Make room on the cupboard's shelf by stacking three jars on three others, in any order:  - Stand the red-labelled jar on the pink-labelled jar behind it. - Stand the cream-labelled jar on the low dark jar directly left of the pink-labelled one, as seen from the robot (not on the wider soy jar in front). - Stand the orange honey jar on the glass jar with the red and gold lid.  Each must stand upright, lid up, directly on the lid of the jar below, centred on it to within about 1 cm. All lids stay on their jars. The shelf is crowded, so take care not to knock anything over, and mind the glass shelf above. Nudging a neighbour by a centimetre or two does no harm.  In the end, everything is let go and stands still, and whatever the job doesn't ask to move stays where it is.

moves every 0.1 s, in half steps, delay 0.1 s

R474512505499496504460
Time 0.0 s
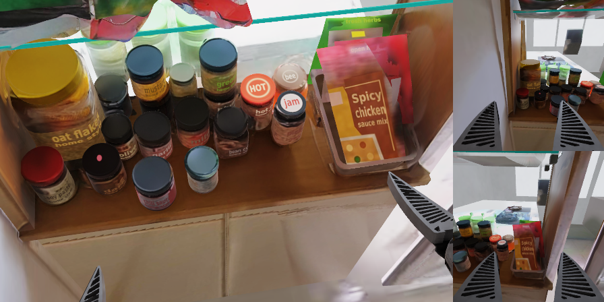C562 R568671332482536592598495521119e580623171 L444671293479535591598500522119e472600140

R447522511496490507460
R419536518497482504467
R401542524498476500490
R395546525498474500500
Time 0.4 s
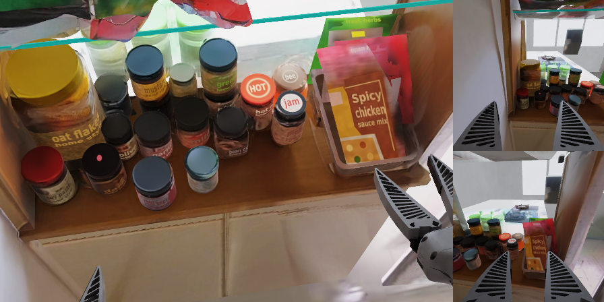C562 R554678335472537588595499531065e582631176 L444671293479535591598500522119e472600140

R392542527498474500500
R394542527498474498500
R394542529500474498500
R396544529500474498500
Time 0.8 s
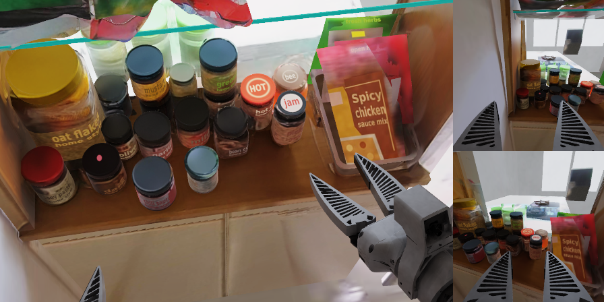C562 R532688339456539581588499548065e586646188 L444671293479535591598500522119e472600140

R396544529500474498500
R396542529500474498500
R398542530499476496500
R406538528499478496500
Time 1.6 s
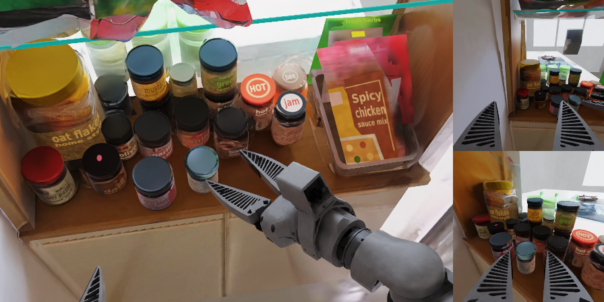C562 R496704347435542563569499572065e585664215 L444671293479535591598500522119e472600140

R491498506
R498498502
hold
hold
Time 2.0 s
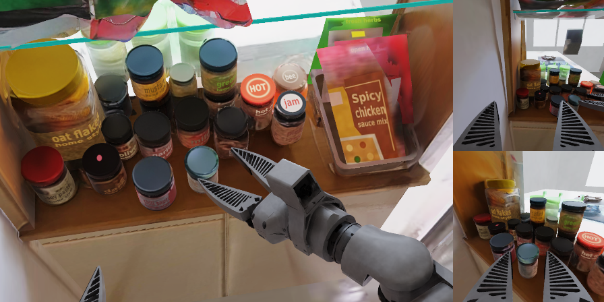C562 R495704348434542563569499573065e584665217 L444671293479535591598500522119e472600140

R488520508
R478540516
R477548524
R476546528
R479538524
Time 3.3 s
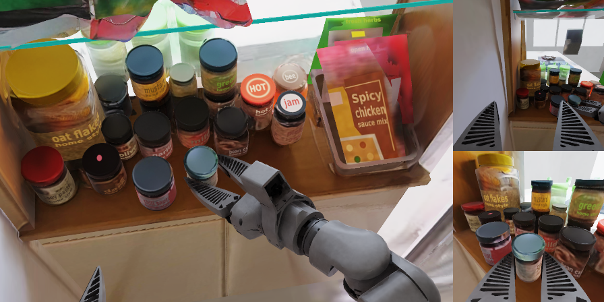C562 R487719355434542562568498573053e578668225 L444671293479535591598500522119e472600140

R498472502
R498444502
R499414504502498500490
R502402502500496500490
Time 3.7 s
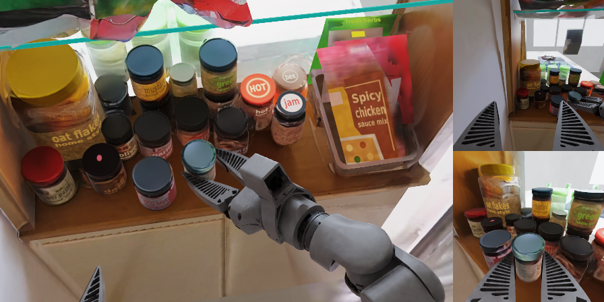C562 R486710354433542561567499574053e578668227 L444671293479535591598500522119e472600140

R483406511500492500490
R465410521502490500490
R430444532502488500490
R405476544502486500490
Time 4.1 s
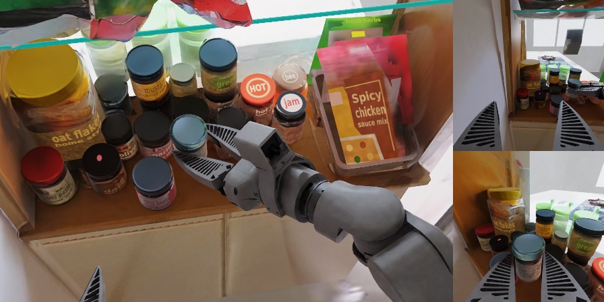C562 R478694357429542557562499578053e575669236 L444671293479535591598500522119e472600140

R402492547502486500490
R406490550502486500490
R414490541502488502490
R425490536504490503490
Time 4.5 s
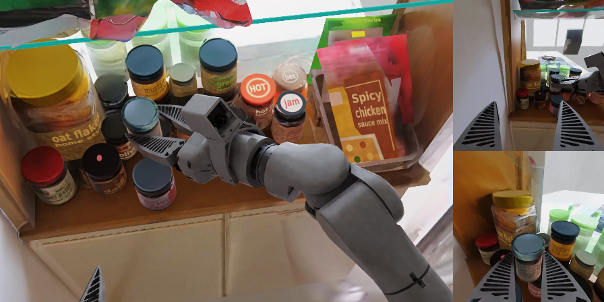C562 R462696365425543550555499583053e568669250 L444671293479535591598500522119e472600140

R438494524502492502490
R449494518502494502490
R469492510
R487492501
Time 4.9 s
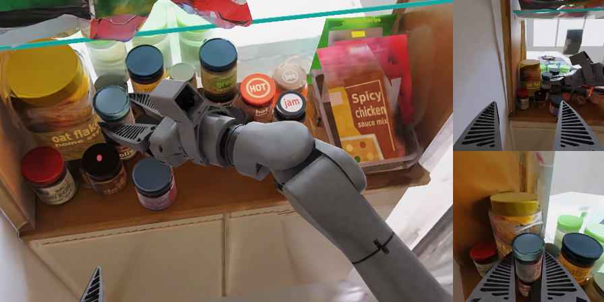C562 R451696370423543547551498586053e562667258 L444671293479535591598500522119e472600140

R494492499
R494494499
R494494499
R495494497
R496494497
R496498497
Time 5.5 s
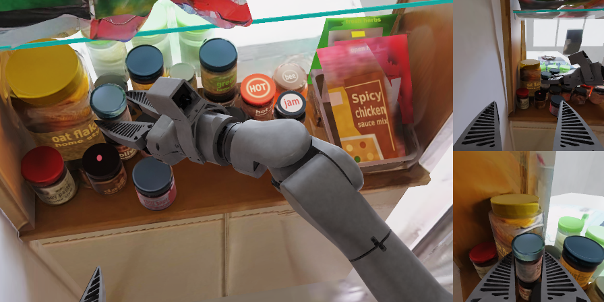C562 R451696370422542547551498586053e561667259 L444671293479535591598500522119e472600140

R498498500
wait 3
R500508500
R500516500
R500518500
R502516498
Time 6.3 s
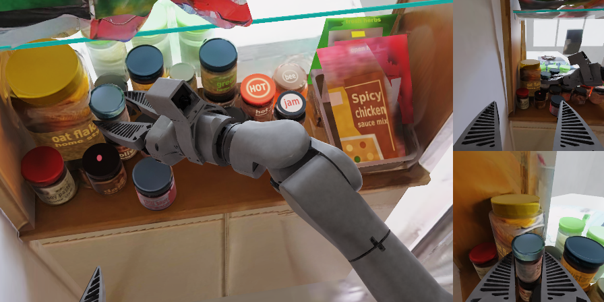C562 R450696370422541547551498586053e561667259 L444671293479535591598500522119e472600140

R502512498498502500514
R502508498498502500514
R502508498498500500513
R504510499
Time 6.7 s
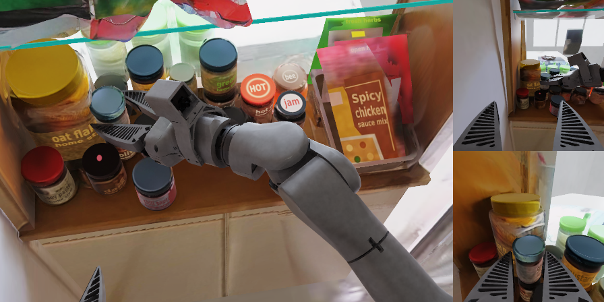C562 R450697369422541547551499586064e561667259 L444671293479535591598500522119e472600140

R506510499
R504506501
R504506501
R523498488
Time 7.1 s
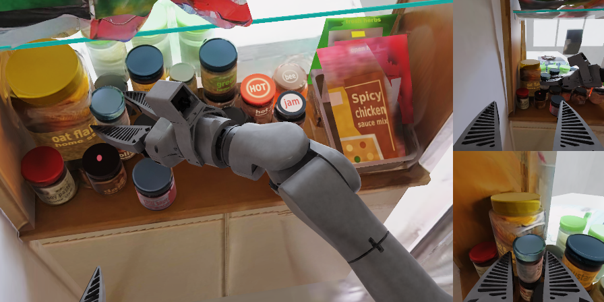C562 R450697369422541547551499586064e562667257 L444671293479535591598500522119e472600140

R542490476
R554498458500504500514
R558508445500508500514
R562524429498514498508
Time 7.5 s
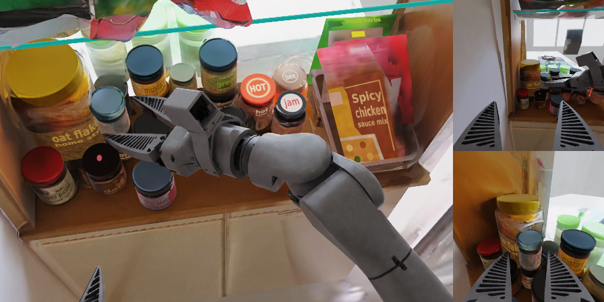C562 R459695362422540548552499585076e568668248 L444671293479535591598500522119e472600140

R563534421498518498500
R555536420498516498500
R546532426498514500500
R535522442500510500500
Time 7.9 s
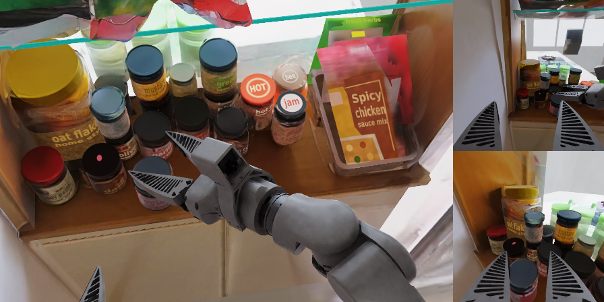C562 R470701348429541557562499578077e574668229 L444671293479535591598500522119e472600140

R528518453500508500500
R515508475
R504504489
hold
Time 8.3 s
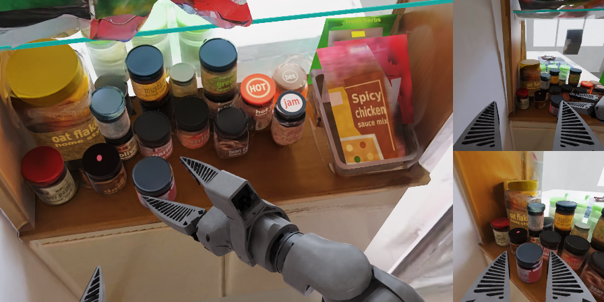C562 R474704342431542559565500576077e577666220 L444671293479535591598500522119e472600140

hold
hold
hold
hold
hold
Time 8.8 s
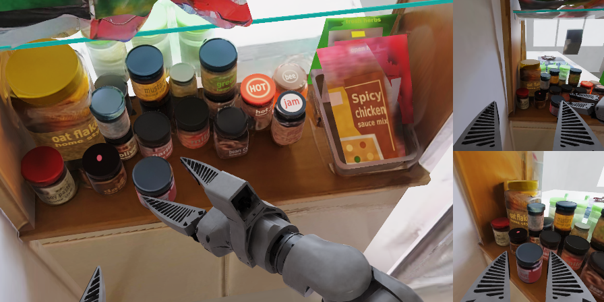C562 R474703342431541559565499576077e576666220 L444671293479535591598500522119e472600140

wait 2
R492520509
R482540517
R477550522
R474548525
R475540523
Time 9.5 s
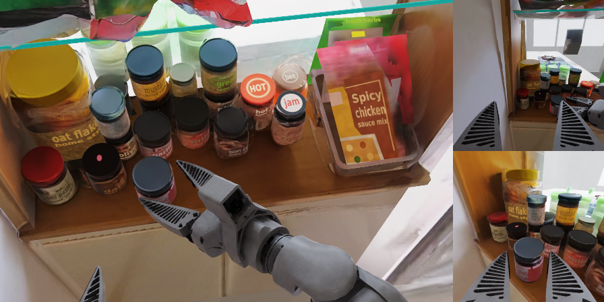C562 R471712345431542560565498576077e575667222 L444671293479535591598500522119e472600140

R478528520
R480516516
R483508515
R490500510500500502460
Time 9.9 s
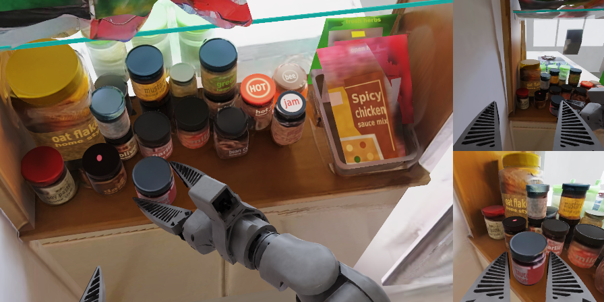C562 R467718348431542560565498576077e571667226 L444671293479535591598500522119e472600140

R495496505500500502460
R495496503500500502460
R495496503500500502460
R495496503500500502460
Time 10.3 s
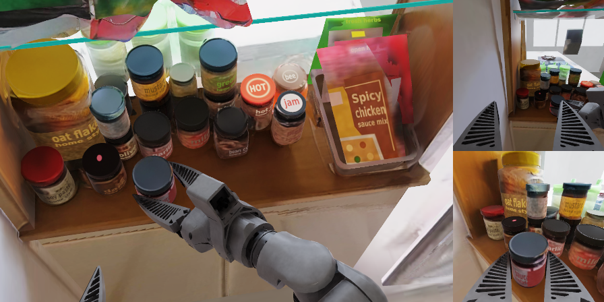C562 R467718348431542560565498576069e571668227 L444671293479535591598500522119e472600140

R498472502
R500448502
R501422496
R504412491
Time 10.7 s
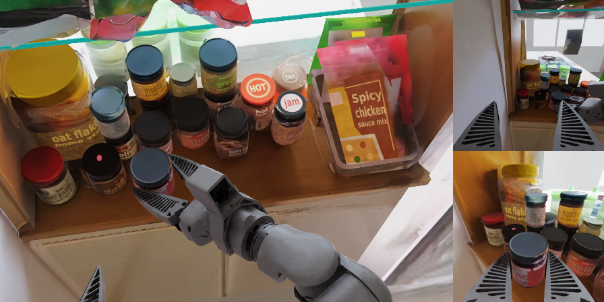C562 R467709349431541560565499576069e570668227 L444671293479535591598500522119e472600140

R507410507498498498490
R511416525
R513444564502496500490
R518480592
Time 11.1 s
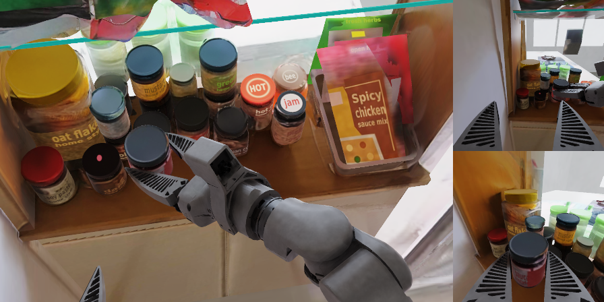C562 R468693354430542558563499577069e569668233 L444671293479535591598500522119e472600140

R505502585502498498490
R485500571502496500490
R478500555
R480498547
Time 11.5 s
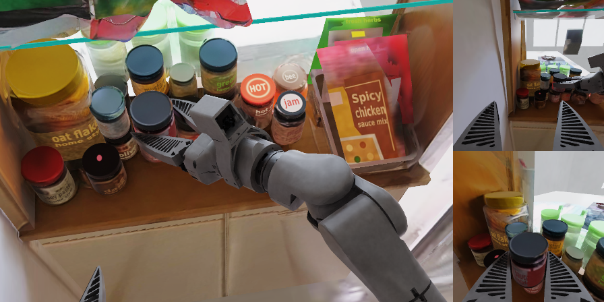C562 R467696368429542557562498578069e566669245 L444671293479535591598500522119e472600140

R487496524
R494494509
R498496502
R498496502
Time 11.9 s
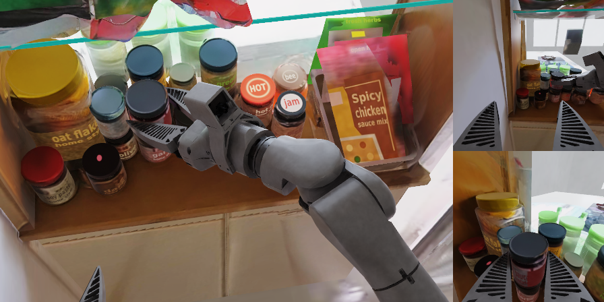C562 R465695371429542557562499579069e564669249 L444671293479535591598500522119e472600140

R498496502
R500496502
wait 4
R500508500
R500516498
R503516496
R505516497
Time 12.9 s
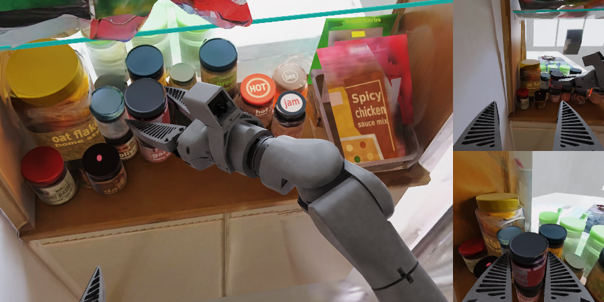C562 R465696371429541557562498579069e564669249 L444671293479535591598500522119e472600140

R505512497498500498514
R505510497498500498510
R503510496498500500509
R503508496
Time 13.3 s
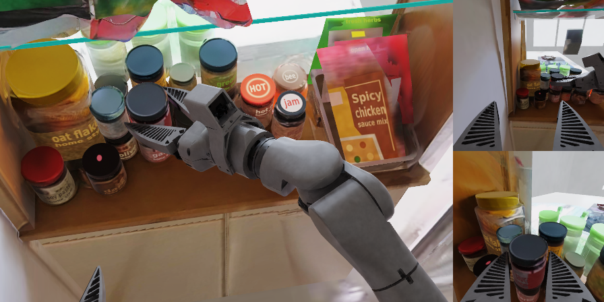C562 R465696371429541557562499579077e565669249 L444671293479535591598500522119e472600140

R502508498
R503508496
R522502480 L518504522500502500460
R544494466 L536506544500506500460
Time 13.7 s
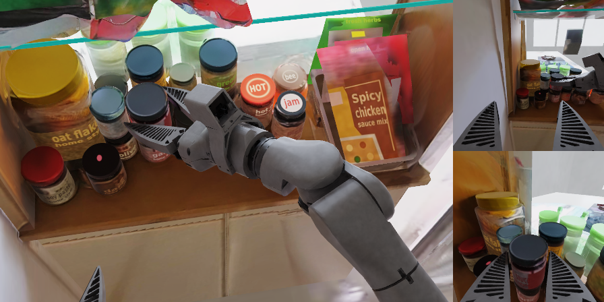C562 R466696370428541557562499579077e565669248 L444671294480535591598500522109e472602141

R566492458500504498500 L553506570502510500472
R579492455498508498500 L566508587502510500495
R595494456498514500500 L568506596504512501500
R605492458498518500500 L566502595504512501500
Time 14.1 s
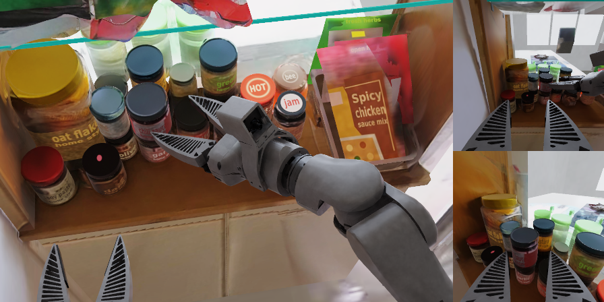C562 R482692363432541561566498575077e574669236 L458674310487535593599499514071e469622148

R605494454498518500500 L566506595504512503500
R605494454498518498500 L566508595504512503500
R603494454498518498500 L566508595504510503500
R603492456498518500500 L566506595504510501500
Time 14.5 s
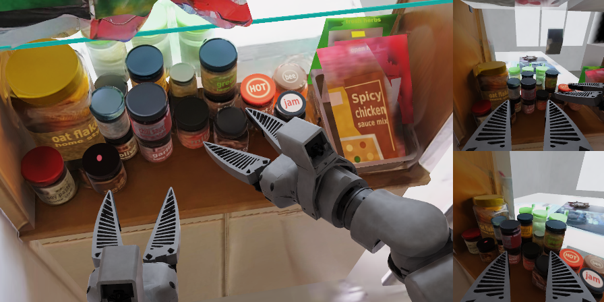C562 R504689355441541569575498566077e580665218 L473677328495534594600499506071e467645163

R605490456498518500500 L566508597502512500500
R603488456498518502500 L566510595500514502500
R592488458498516502500 L566512595498516502500
R585492463498516500500 L566514595496516501500
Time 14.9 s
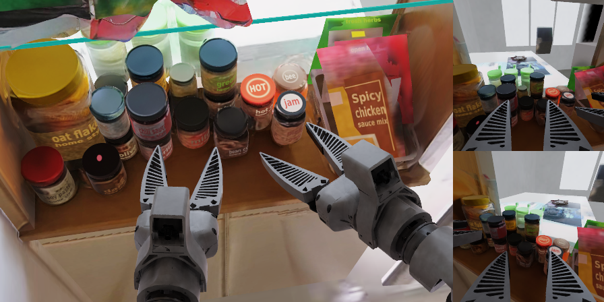C562 R525686348450541576583498556077e584658202 L488681346504536593600499496071e467660185

R568494469498512500500 L566518595493518503500
R554494476500510500500 L568520594493522503500
R527496487 L567524591491524504500
R507500493 L569528590487526503500
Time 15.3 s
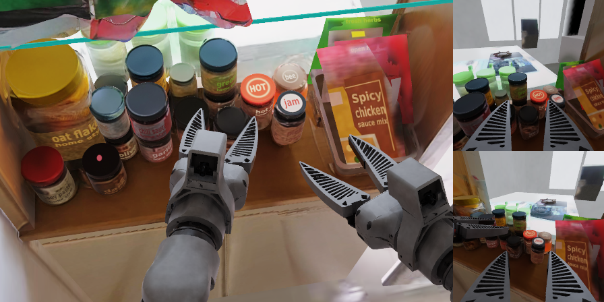C562 R536685344455542579586498550077e584652193 L502688364517542589598500481071e465668211

L571528590485528503500
L569528590485528505500
L564526585486526507500
L557522579488524508500
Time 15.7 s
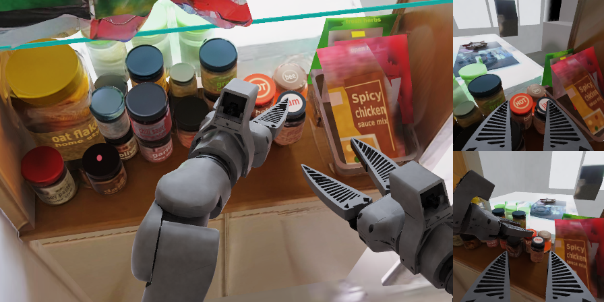C562 R536685343455542579586498550077e584651192 L517696380532554578592500462071e461667238

L546516563491520506500
L535512550493516505500
L521504527496508501500
L508494512
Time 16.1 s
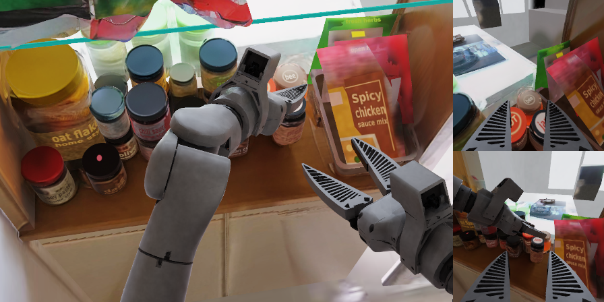C562 R536685343455542579587498550077e584651192 L523700390538559571588501452071e458662255

L506496501
L504500499
L504500499
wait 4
L508514510500504500500
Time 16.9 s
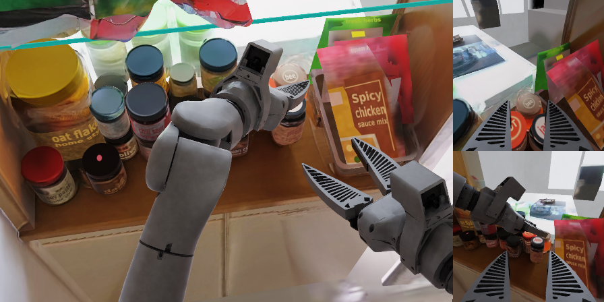C562 R536685343455542579587498550077e584651192 L524700390539559571588500452071e458661257

L515528517500508500500
L516530524500506502500
L513528525
L512516523
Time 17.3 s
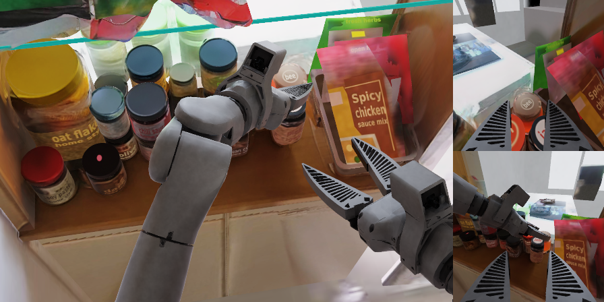C562 R536685343455542579587498550077e584651192 L527706394541560569586500448071e458659260

L509512516
L504506509502500500460
L501502504502500500460
L500500500500500500460
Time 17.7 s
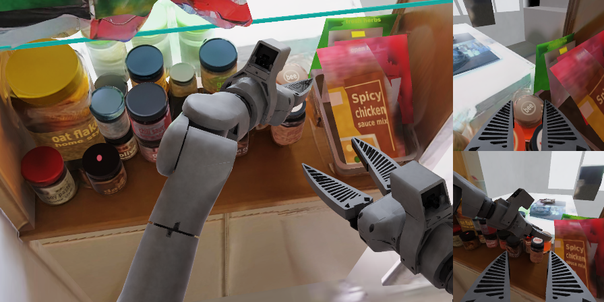C562 R536685343455542579587498550077e584651192 L528707396541559569586500448059e459658262

L498500500500500500460
L498500500500500500460
L501480515
L502458531
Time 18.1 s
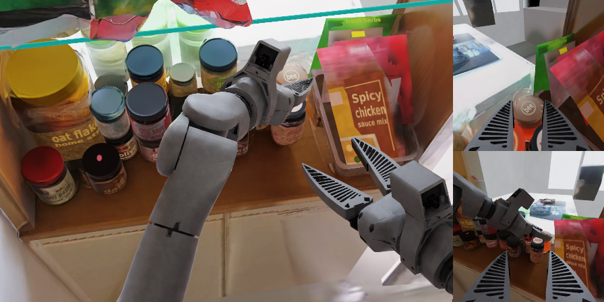C562 R536685343455542579587498550077e584651192 L528707396541560569586500448059e459657263

L498422538505500497490
L490402537509500494490
L485390534512502492490
L483386531511502494490
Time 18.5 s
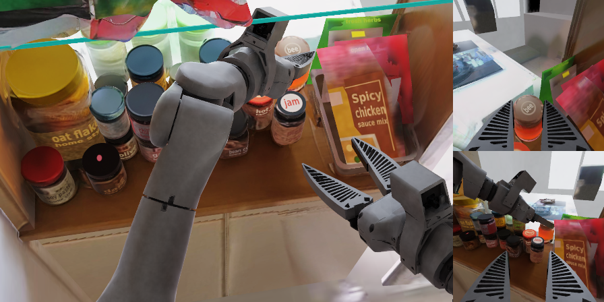C562 R536685343455542579587498550077e584651192 L528690403544555571585499447059e457655267

L470416486509504498490
L464446437504508499490
L455488423495508503490
L451508431493506507490
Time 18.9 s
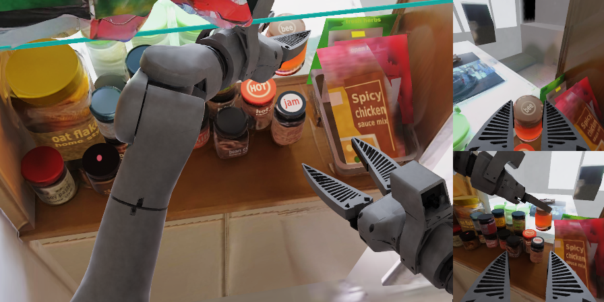C562 R536685343455542579587498550077e584651192 L522678394548553570582500443059e451654266

L452512455492502509490
L454514476490500508490
L473506492495500505490
L490496500
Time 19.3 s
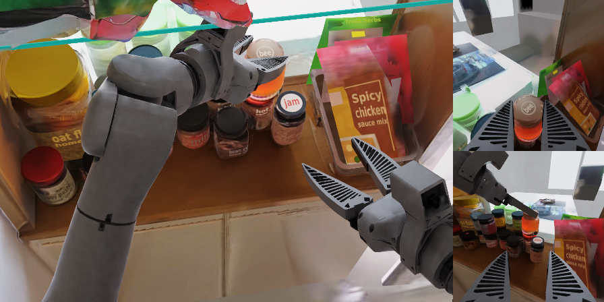C562 R536685343455542579587498550077e584651192 L514681388546560566582500443059e444654264

L500494500
L500496500
hold
L500496502
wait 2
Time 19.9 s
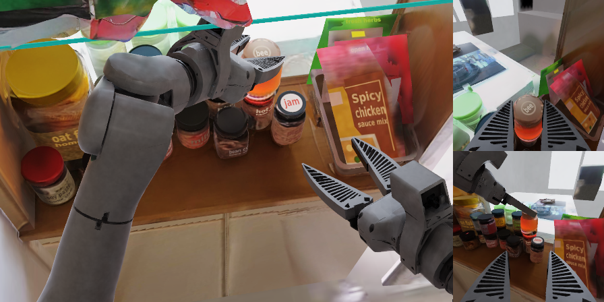C562 R536685343455542579587498550077e584651192 L513680388546559566582500442059e444654264

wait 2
L500506502
L498512502
L496516499
L496514499
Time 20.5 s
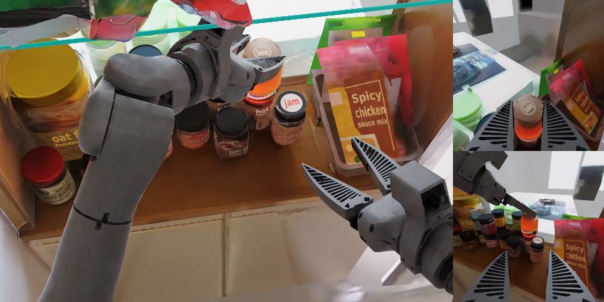C562 R536685343455542579587498550077e584651192 L514681388546559566581501442059e444654264

L498508502500498500514
L496504501500498500512
L498502502500498500511
L498504500
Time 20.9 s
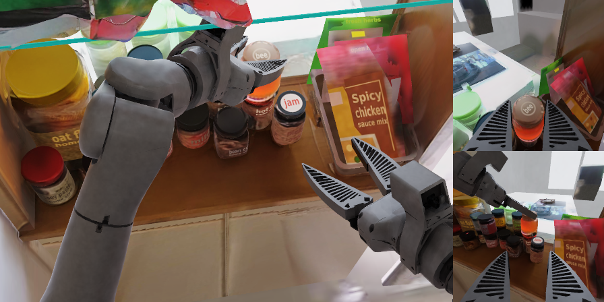C562 R536685343455542579587498550077e584651192 L514682388546559566582501442068e444654263

L498504500
L496502501
hold
L488490479503498496500
L478480459507498493500
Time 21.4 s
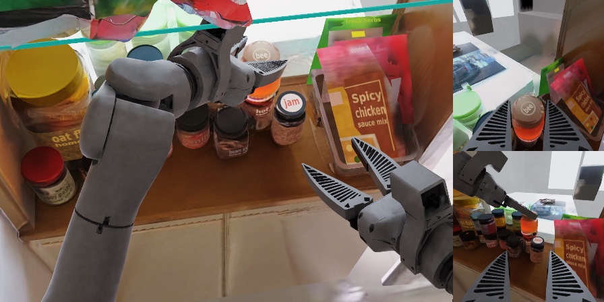C562 R536685343455542579587498550077e584651192 L513680387546558567582500443068e444657259

L489486434512492492500
L505492417514486491500
L510498424512484490500
L509502437508488491500
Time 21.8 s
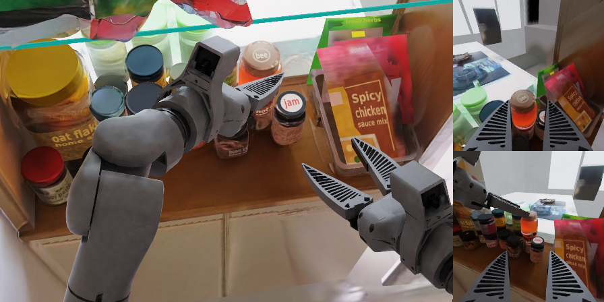C562 R536685343455542579587498550077e584651192 L511677376544549575586501449068e446663245

L507502465503494495500
L502504488e517506479
hold
hold
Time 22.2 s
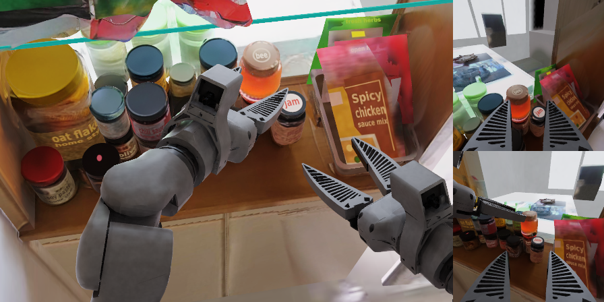C562 R536685343455542579587498550077e584651192 L512677370542546578588500453068e451667234

hold
hold
hold
hold
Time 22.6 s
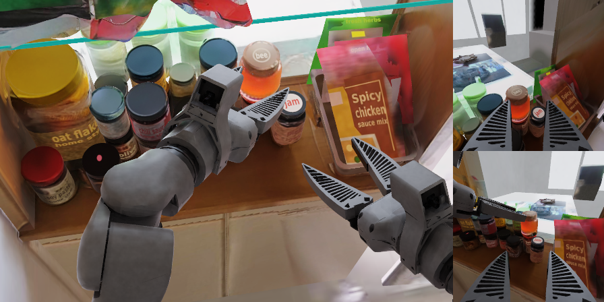C562 R536685343455542579587498550077e584651192 L512677370542546578588500453068e451667234

hold
hold
hold
hold
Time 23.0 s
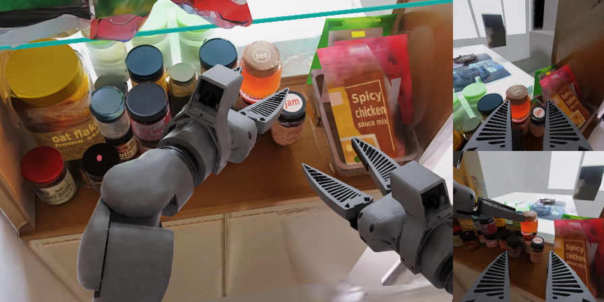C562 R536685343455542579587498550077e584651192 L512677370542546578588500453068e451667234

hold
hold
hold
hold
